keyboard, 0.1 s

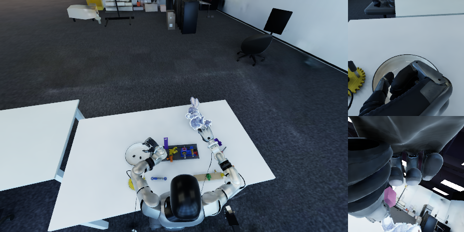R 203 815 579, -10 68 72, 55 65 -53, 19, tips 7 -81 133, 6 -112 132, 13 -77 86, 27 -80 86, 39 -82 70. L -195 894 499, -90 41 -14, -14 2 99, 43, tips 6 65 137, 2 121 135, 10 78 86, 25 81 82, 38 84 71. Camera 1011, 1 75 66, 100 -2 0

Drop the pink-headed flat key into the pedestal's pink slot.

R> a18 f6 s9 i1 q6 l5 x19 L> z2
